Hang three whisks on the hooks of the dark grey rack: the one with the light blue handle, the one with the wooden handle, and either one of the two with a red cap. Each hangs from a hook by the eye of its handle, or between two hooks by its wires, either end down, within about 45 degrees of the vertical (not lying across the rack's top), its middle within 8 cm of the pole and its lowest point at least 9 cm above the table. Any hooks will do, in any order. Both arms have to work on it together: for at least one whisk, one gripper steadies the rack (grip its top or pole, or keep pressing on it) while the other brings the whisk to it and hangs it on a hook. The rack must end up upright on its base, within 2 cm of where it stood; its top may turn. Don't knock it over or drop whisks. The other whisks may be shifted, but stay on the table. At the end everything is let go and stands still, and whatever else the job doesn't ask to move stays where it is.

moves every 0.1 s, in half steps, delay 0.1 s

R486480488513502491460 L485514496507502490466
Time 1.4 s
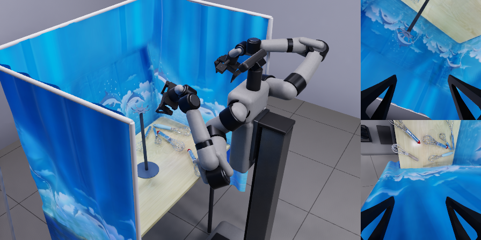C535 R553722669476595518424470557089e651671639 L475705582439563548478544413090e531733499

R473460477526504481460 L471532494515504479466
R463450470533500478470 L465538493518504474480
R468462474532502476490e421420504 L472538496517504475500e496524508
R468462476531502478500e417430501 L473540497517504475500e494526509
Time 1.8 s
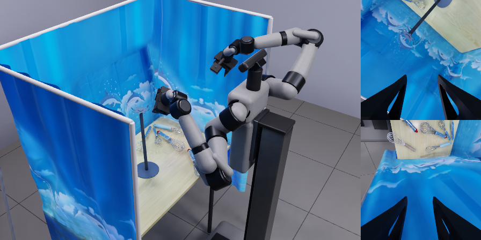C535 R547712665489591539422467554044e638656637 L469712581452567557485558420055e532735499

R469466478529502476500 L473534497518504477500
R468470484529504476500 L476534498518504477500
R458462486535502480500 L476540498518502477500
R445474496535502480500 L478546501517500475500
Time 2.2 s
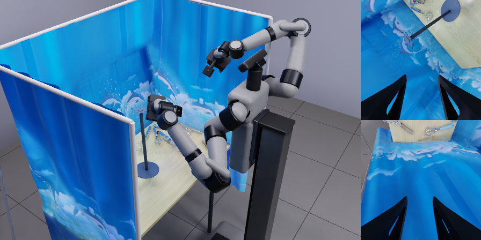C535 R541706662504581558418470549044e620644633 L463718581464565567494570429055e531738501

R432482502535502480500 L480548500518500474500e500528510
R454492501519500486500 L490528500511500485500e496530515
R459512508507498492500e438494511 L492516499508498491500
R449520522505500496500e432500525 L494516505508500491500
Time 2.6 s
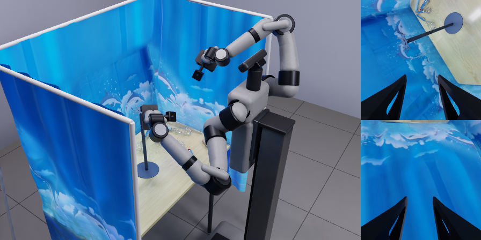C535 R531704664512570570415470544044e602639629 L459725580471563572504576435055e532742502

R436528527505498494500 L492532506513500483500
R456518515 L494522499507498490500
R461522518 L494522499506498488500e501522512
R452528530500500503500 L494526505511498485500e501526514
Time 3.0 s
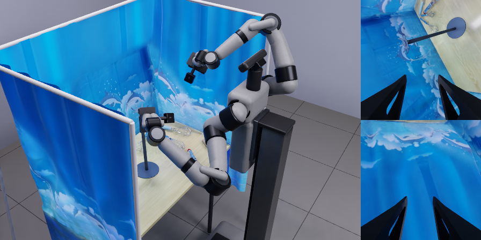C535 R521708668513568572414471543044e590640633 L458730581477560577511580441055e531744502

R444540536497500502500 L491532504513498483500
R467528522 L494518502507498492500
R467528522498500501500 L494520502507498490500
R456532528498498504500 L495526506511496485500
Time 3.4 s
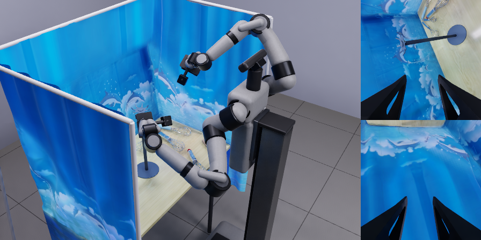C535 R513714673512569571415471543044e580643639 L457735582481557580518582445055e532747504

R448544533496500505500 L492534506513496481500e507522512
R467530519 L497520502507498490500e505522514
R465530516496500505500 L496522501507496490500
R454536521496500508500 L494524505509496488500
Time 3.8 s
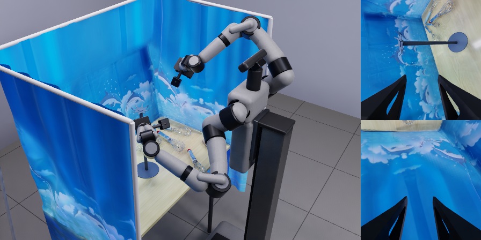C535 R505721678510571569415470544044e573648644 L455739583485553583527583452055e533750505

R450550529495500506500 L493534508513496483500
R469534515 L495520504509496488500
R467532512496500508500 L498522504507496490500
R454538519495502511500 L498530507509496486500e508520514
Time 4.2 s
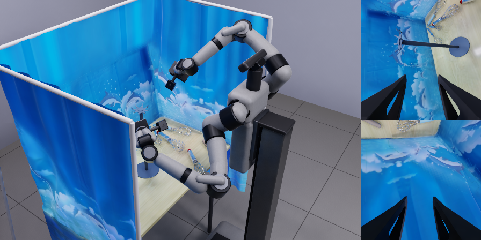C535 R498729682507573568417467545044e566654649 L454743585487549586534584458055e533751506

R453554527495504511500e456546525 L496540508511496482500e509524516
R471540514496502505500 L497524502508496487500
R474540509495504506500 L496518505507496490500
R465548516495506511500 L497526510511496487500
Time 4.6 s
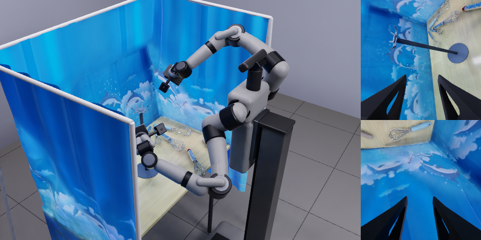C535 R490737687504575566420463547044e560661654 L454750586490544589544582464055e534754508

R461562524495506514500 L497536510511494482500
R475544511496502508500 L498520504507496490500
R474540509497504510500 L499520506507496490500e509518513
R463544517499508516500 L499530508509494486500e512520516
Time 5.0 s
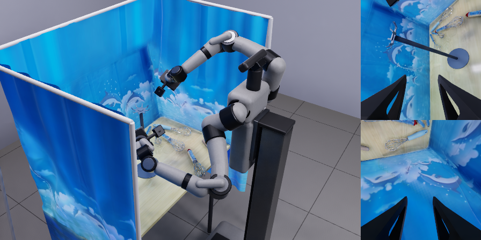C535 R484746690501577564424459550044e554670658 L453755588491539591552580470055e535756509

R463564520496510515500 L500540510511494482500
R482548509496506508500 L498522504507496490500
R480544507497506512500 L498520507507496490500
R471548514499510518500e479552508 L498526511509494486500
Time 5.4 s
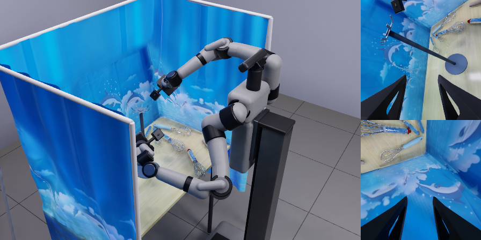C535 R478755693496578563431452554044e550681662 L453760590492535593560577476055e537759511

R471570518499514518500e474568509 L499538513511492482500
R488554507494508509500 L499524506507494490500
R487552499494508512500 L499524506509494488500
R480554510497514520500 L500530510511494485500e511520519
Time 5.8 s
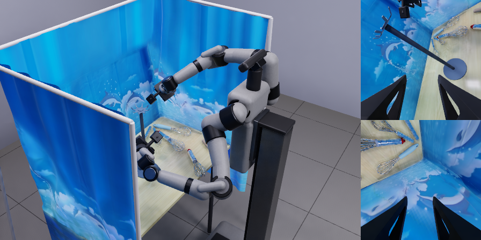C535 R474765695493578562439447559044e547691663 L453765592492531595567572483055e538760512

R485572513497518520500 L502538513511494482500e513522521
R495582511496518518500 L501540514511492482500
R494578509495520521500e493576500 L500540517513492481500
R499564508497516517500e494554495 L499534513510492483500
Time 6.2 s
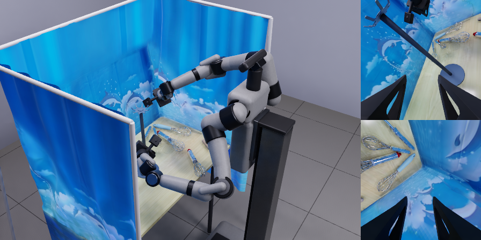C535 R470779698487576564458438566044e546706665 L453774595491523597577563493055e540764516

R501568504493518518500 L499536513511492482500
R495570504492522523500 L501542519515490479500
R503558500492516516500 L503534515510492483500
R513564501492516516500 L501532514508492484500
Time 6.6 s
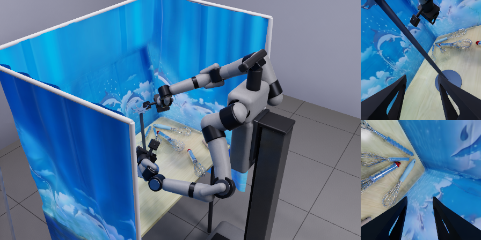C535 R469789700485576563473436571044e546717665 L453781598489518598584554500055e541766519

R510566510491522524500 L500542520513488478500
R515572514487526527500 L505556526515488474500
R528582512485526523500e544610495 L503554525514488475500
R529576513485524523500 L502552526515486474500
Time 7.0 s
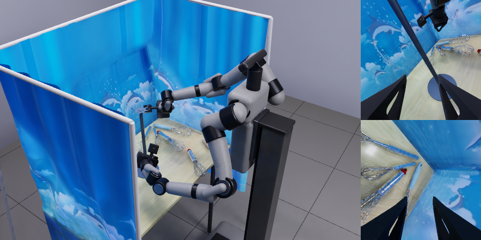C535 R470800701481577560496438578044e550731665 L454790602484512598591540510055e543769523

R533576511482524523500 L501548529517486475500
R535566517483524525500 L503550528514486475500
R534560520482522526500 L503550528514486475500
R537556520485518523500 L503544528515488477500
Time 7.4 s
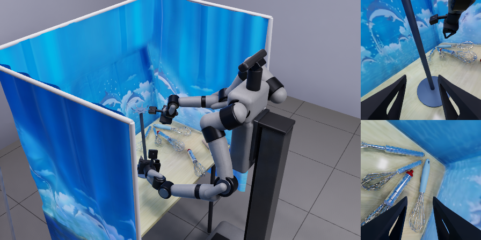C535 R475814704474581553522452585044e560750662 L455803609476505597595519523055e545773530

R537548520487516519500e546552481 L501538524512490479500
R531540515487514517500e535546477 L499528518510490483500
R518526507492508509500 L498512511507494492500
R512520503493504508500 L501512512505494494500
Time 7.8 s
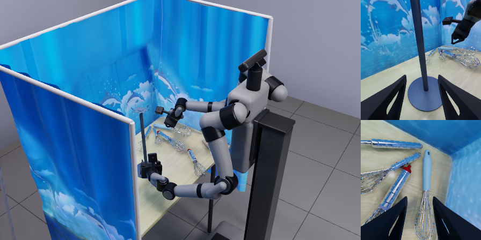C535 R481822706470582549535461585044e567758659 L456810613471503596596507529055e545775535

R510516507493504510500 L500512510504494492500
R514514512493506510500e517528475 L504512512506496491500
R519520509493506508500e514530468 L502514509504496492500
R514522499492506506500 L502512509505496494500
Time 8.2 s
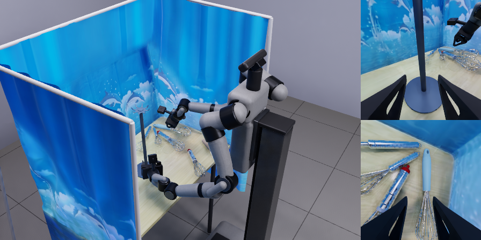C535 R482822709466581548539466585044e569761657 L456812614469502595595502531055e546775537

R506518495492504506500 L502510509505496494500
R508510507496504508500 L502510509505496494500
R508508507496504508500e506518478 L500506507505496494500
R506508501495502504500e503514478 L501502504
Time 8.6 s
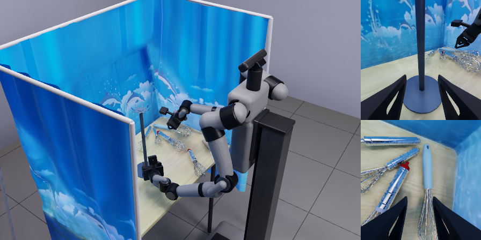C535 R483825709463581546543471586044e571764654 L456815616467501594594497533055e546776539

R507508500
R500504497
hold
hold
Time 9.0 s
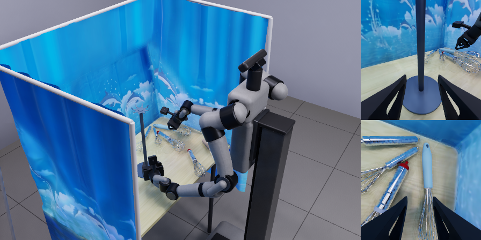C535 R483826709463581545544472586044e571765652 L456815616466501594594497534055e546776539

hold
hold
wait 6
R511518522499500496500 L491500519498500501488
R524536542496502491500 L483500537498500501488
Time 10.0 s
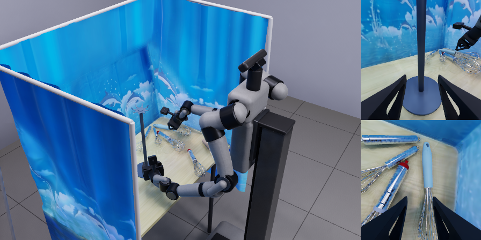C535 R484828709464583544543473586044e571764653 L456815616465501594594496535049e545776540

R519524536497502492500 L486494532501500502494
R497514530 L483490527
R482524526502500499500 L484500529
R485528521 L489502535
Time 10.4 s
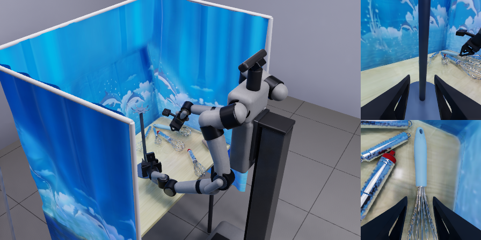C535 R488836716470585543543472586044e567761655 L453815623465501594594495535042e542777544

R482516513 L486494535
R480502510 L485494526
R484500509 L489498523
R489502505 L493500518
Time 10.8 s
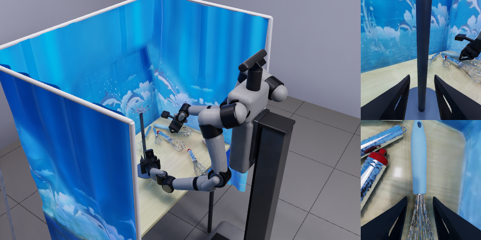C535 R486839718470585543543472586044e561757656 L451815629465500594594496535042e539777548

R491500504e488496494 L495498514
R491496502501498502460e492500493 L496498508
R492496499500498503460
R493498498500498503472
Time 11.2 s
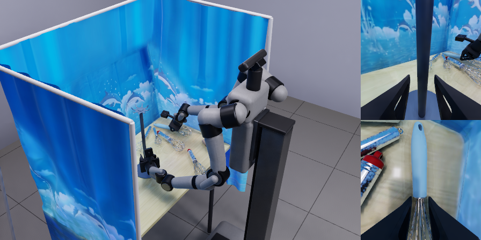C535 R486839719470585543543471586028e559755656 L450814631465500594594496535042e538777549

R492498496500498503473
R493498498501498502473
R496498498
R498470491
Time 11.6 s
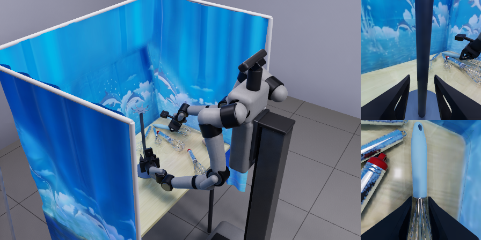C535 R485839719469585543543472586028e560756656 L450815631465500594594496535042e538777549

R500446483
R505458489
R519476489
R526482481
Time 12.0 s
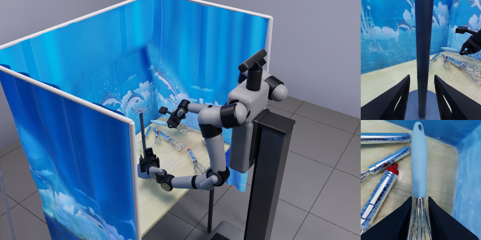C535 R483829716467584543543472586028e565761654 L450814631465500594594496535042e538777549

R523488478
R519488486
R517488490
R513490491e509512486
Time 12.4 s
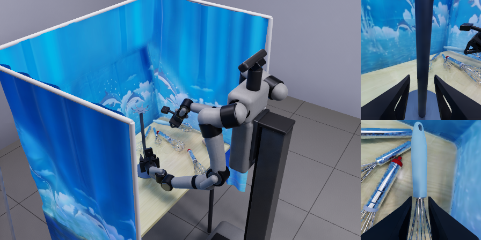C535 R486826712467584543543473586028e570764653 L450815631465500594594496535042e538777549

R511494492e505512484
R510494490
R510490493
R509488496
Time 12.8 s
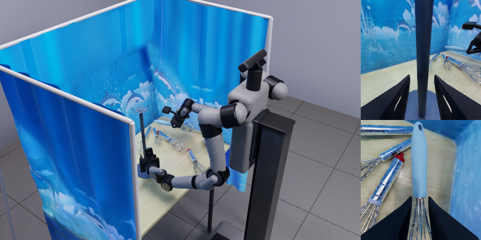C535 R488824710468584543543473586028e572766651 L450815631465500594594496535042e538777549

R506494498
R507502500
R507502500
R506502501
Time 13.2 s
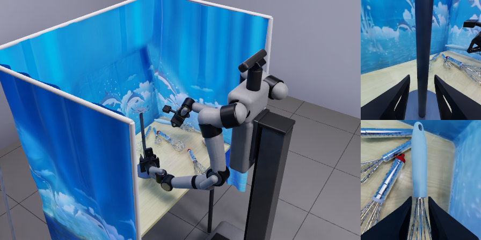C535 R488824709467584543543473586028e573767650 L450815631465500594594496535042e538777549

hold
hold
hold
hold
hold
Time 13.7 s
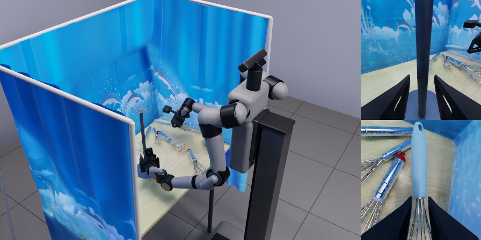C535 R489824709468584543543472586028e574768649 L450815631465500594594496535042e538777549

R490484483493504515490 L500500497498500501495
R476470463487506529490 L502502496498500501495
R471466457482504536490 L502502496500500503493
R474466457481502539490
R476464463482500540490 L500500497500500500494
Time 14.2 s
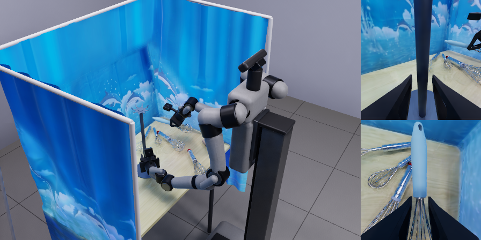C535 R484817701451580536548490587028e577771644 L450815631465500594594497535033e538777549

R478466464481498539490 L502500499
R481466464483494537490 L500500500500500500494
R482460466487494539490
R485460466487492539490 L500500500500500500494
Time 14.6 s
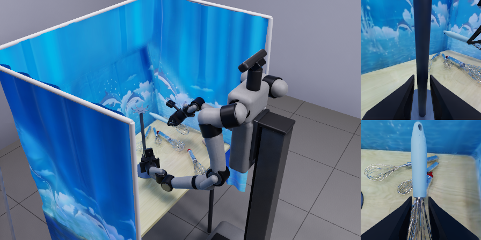C535 R479809693430567525544513589028e583775637 L450815631465500594594497535024e538777549

R494466468487490537490
R495466469492488536490 L500500500500500500494
R494462465494486539490
R496460464496486538490 L498500501500500500494
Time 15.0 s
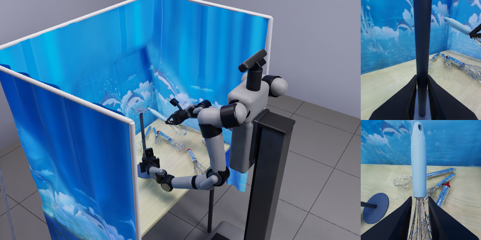C535 R477801685413547514530529591028e590777632 L450815631465500594594497535017e538777549

R500462466497486537490 L498500501500500500495
R499458461502484536490
R500456460506482535490 L500500500500500500506
R499454454509480533490
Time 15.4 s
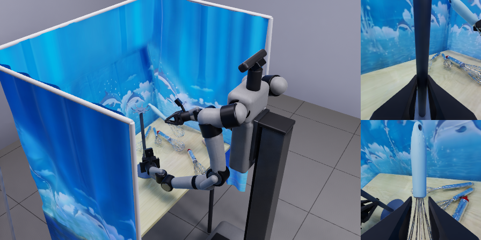C535 R476794678403524503511533594028e597778628 L450815631465500594594497535017e538777549

R497452448512480533490
R495450442515480534490
R495452442517482530490 L500502500
R497474465512490516490
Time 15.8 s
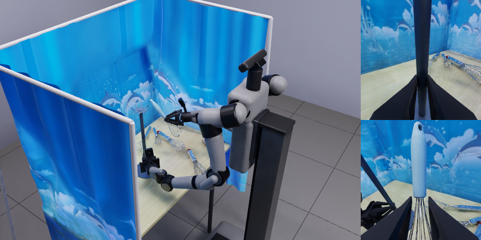C535 R475783666400501491492522597028e602778627 L450815631465500594594497535017e538777549

R497476465514490512490e512498513
R493464453523486518490e511496519 L500504500
R492470462518488514490
R492466472518490511490
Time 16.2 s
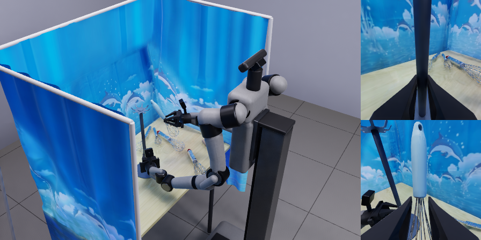C535 R474778658402494483483511598028e604778629 L450815631465500594594497535017e538777549

R490460465521490512490
R490460460521490512490
R494470482513494508490
R493472488510494507490
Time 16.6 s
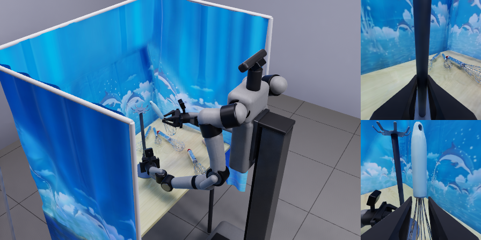C535 R472773652403492477477498597028e603777630 L450815631465500594594497535017e538777550

R493474483512494506490
R495472479512494506490
R497474485509496506490
R496476491509496506490
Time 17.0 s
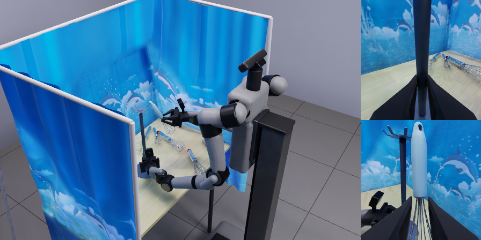C535 R471771649404492473474492596028e603777632 L450815631465500594594497535017e538777550

R496478491509496506490e499496518
R496478491509496506490
R496480491506496505490
R498480494506498505490
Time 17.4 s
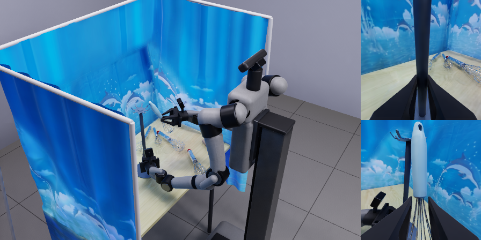C535 R471768646405492470471487595028e603776634 L450815631465500594594497535017e538777550

R499484496505500504490
R499488498
R498490501
R500490503
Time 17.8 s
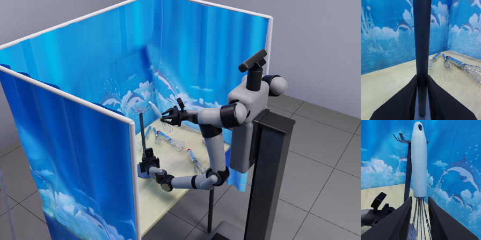C535 R471768645405492469471485594028e603776635 L450815631465500594594497535017e538777550

R500490503
R500490503
R500494503
R498496501
R498496501
hold
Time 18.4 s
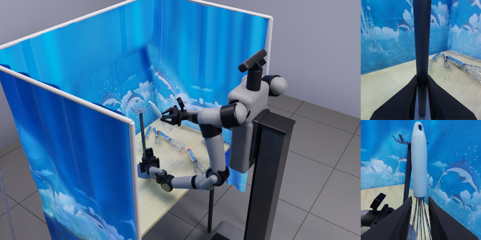C535 R470767646405491470471484594028e603776635 L450815631465500594594497535017e538777550

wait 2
R501498504501504504490
R499494508503508508490
R494504502502506503490
R491516494
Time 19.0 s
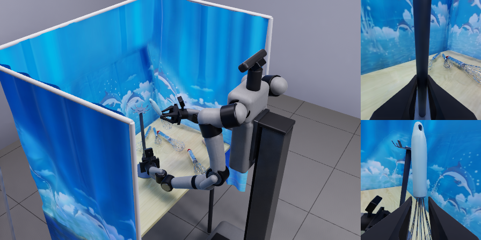C535 R470765647405488473475480595028e602776634 L450815631465500594594497535017e538777550

R491516492
R492510496
R494508495
R495506496
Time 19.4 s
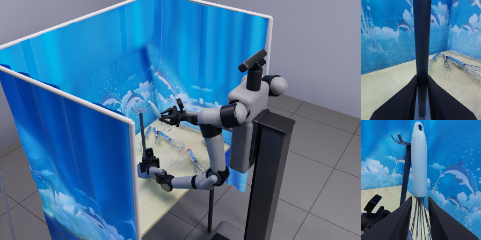C535 R469767646405488473475481595028e601777634 L450815631465500594594497535017e538777550

R497504500
hold
hold
hold
hold
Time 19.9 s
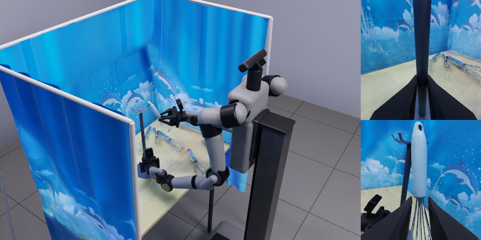C535 R469767645404488473475482595028e601777634 L450815631465500594594497535017e538777550

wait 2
R497504500
R493506498
R494508495
R492506493
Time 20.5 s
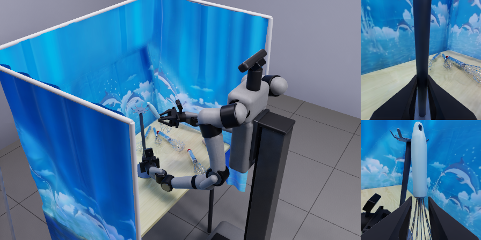C535 R468768645404489473475481595028e600777633 L450815631465500594594497535017e538777550

R491508492
R491508492
R494504495
R494504495
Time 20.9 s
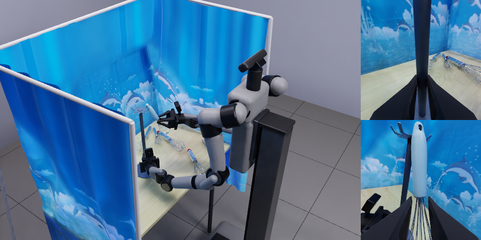C535 R466770644404489473475482595028e599777633 L450815631465500594594497535017e538777550

R492504493
R495504494
hold
hold
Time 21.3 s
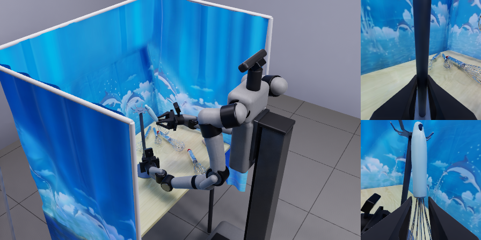C535 R465771643404489473475482595028e597777633 L450815631465500594594497535017e538777550

hold
R488506494493496508490
R477512489487492517490
R473512487481488519490
R473506490481486519490
